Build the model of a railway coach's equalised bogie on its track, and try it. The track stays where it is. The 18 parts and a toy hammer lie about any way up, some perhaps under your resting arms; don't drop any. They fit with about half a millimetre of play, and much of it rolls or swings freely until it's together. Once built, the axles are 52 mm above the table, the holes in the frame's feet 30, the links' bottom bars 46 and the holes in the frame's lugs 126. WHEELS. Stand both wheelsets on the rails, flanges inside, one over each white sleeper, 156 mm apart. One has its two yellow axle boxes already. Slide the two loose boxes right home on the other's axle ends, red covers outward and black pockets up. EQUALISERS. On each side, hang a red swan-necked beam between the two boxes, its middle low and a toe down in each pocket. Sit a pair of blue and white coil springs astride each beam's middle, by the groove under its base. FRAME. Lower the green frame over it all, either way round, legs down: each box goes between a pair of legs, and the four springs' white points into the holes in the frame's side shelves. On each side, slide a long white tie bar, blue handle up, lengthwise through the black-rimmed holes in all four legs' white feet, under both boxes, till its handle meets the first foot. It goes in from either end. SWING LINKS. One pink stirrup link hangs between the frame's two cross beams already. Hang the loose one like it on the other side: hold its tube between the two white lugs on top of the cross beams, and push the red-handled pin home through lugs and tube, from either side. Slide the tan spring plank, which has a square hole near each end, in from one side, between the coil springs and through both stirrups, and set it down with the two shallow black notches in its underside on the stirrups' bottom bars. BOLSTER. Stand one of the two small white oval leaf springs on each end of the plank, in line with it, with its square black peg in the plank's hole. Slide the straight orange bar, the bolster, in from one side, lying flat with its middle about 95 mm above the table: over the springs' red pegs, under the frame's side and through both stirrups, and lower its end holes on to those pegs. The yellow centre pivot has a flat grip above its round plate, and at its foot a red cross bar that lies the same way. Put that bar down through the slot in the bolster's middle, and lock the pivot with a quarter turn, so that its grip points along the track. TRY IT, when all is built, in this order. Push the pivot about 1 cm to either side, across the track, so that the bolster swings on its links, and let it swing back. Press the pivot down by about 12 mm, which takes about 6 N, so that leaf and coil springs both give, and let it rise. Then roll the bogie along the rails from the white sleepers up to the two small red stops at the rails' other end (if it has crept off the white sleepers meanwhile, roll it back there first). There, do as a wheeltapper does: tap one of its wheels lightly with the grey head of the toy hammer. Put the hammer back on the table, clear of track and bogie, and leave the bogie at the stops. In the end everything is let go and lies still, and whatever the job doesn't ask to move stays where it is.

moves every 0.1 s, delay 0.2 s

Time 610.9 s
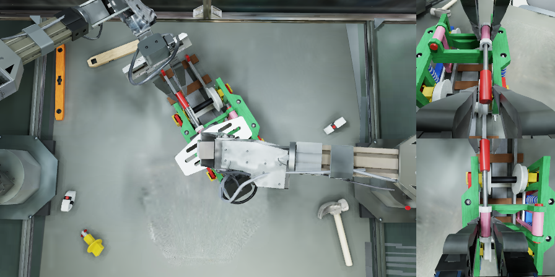C583 R506681274487597522586500551014 L492680294547549427585499553014

L503500496
L503500495
L503499494
L503500495
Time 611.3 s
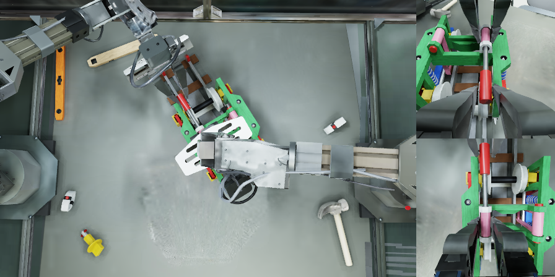C583 R506681274487597522586500551014 L493680293547549427585499553014

L504500494
L504499495
L503499495
L503499495
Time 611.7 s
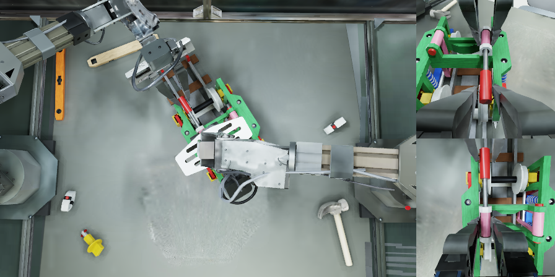C583 R506681274487597522586500551014 L494680292547549427585499553014

L503499495
L503500495
L503500495
L504500494
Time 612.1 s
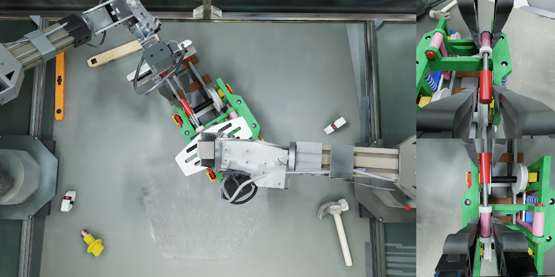C583 R506681274487597522586500551014 L495680290547549427585498553014

L504500495
L504499494
L504500494
L503500495
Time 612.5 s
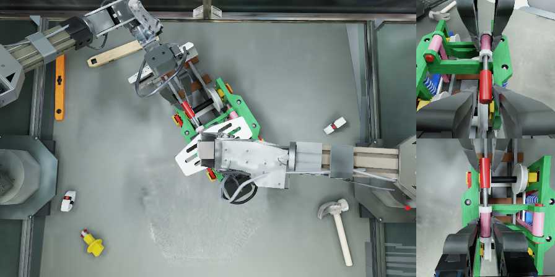C583 R506681274487597522586500551014 L496680289547549427585499553014

L504499494
L504500493
L504499494
L504499494
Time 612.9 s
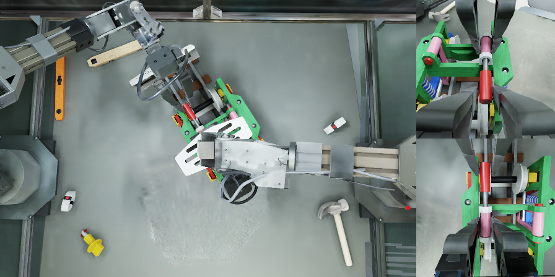C583 R506681274487597522586500551014 L496680288547549427585498553014

L504499493
L504499494
L505500493
L504499493
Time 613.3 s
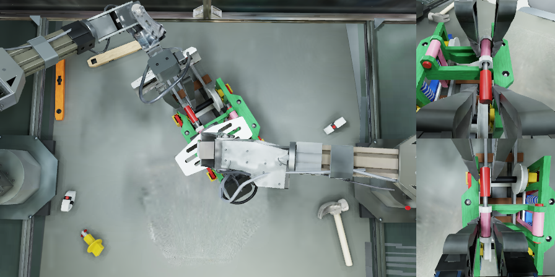C583 R506681274487597522586500551014 L497680286547549427585498553014

L504500493
L504500493
L505499492
L505500492
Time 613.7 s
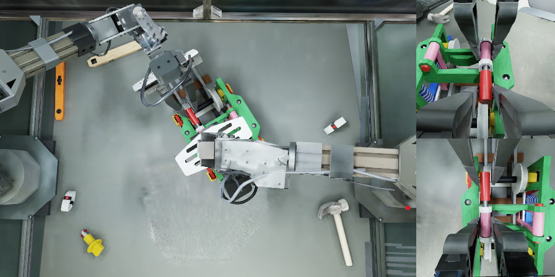C583 R506681274487597522586500551014 L498680286547549427584498554014

L504500493
L502500496
L501500498
L501501498
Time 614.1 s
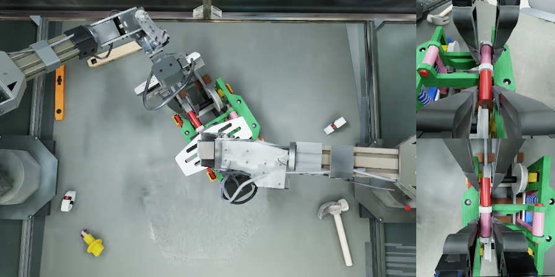C583 R506681274487597522586500551014 L499680284547549427585498553014

L501500498
L501500498
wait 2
R500500500500500500520 L501500499500501500532
R500501500500500500520 L500500499500501500532
R500500499499500500512 L500500501500500500520
L499500504
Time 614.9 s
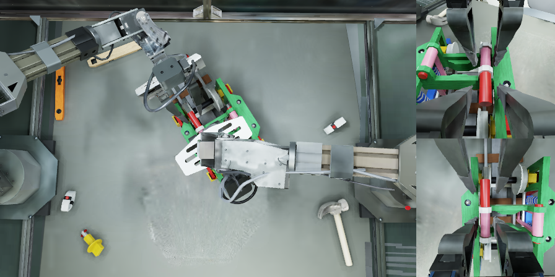C583 R506681274487597522586500551032 L499680282546549426585498552043

L499500505
L499500504
L499500503
L500500503
L500501502
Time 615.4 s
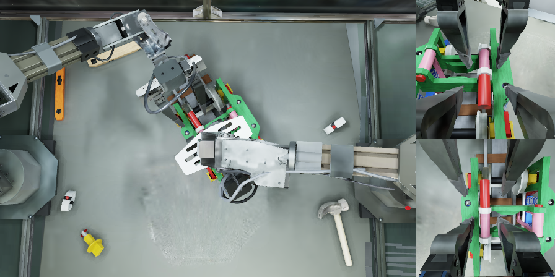C583 R506681274487597522586500551033 L499680283546549426585498552045

R498488498500500502500 L499495507500499499500
R496475496501499503500 L499489511501499498500
R503468493500499503500 L495484514501498499500
R512468492 L491481515501497500500
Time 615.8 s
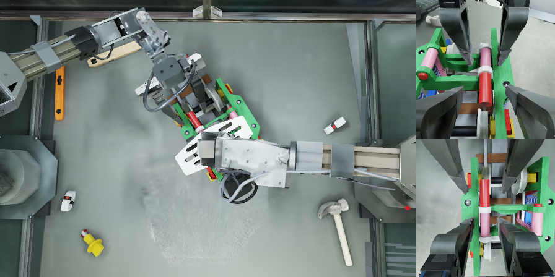C583 R506677274486597522586501551033 L499678285547549427585498553045

R524474491500498503500 L485485513501495501500
R532480490500498505500 L482490513501492501500
R531487491500498505500 L482497509500492502500
R534492492500498505500 L483502507500492503500
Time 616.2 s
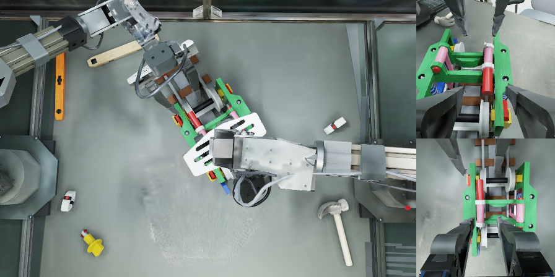C583 R514666273480596522585506552033 L494673290552550430581498559045

R535496492500498504500 L484504505500492502500
R533497493500498504500 L485504504500493502500
R524501493 L489503503500494501500
R520504494500498501500 L492503502500496501500
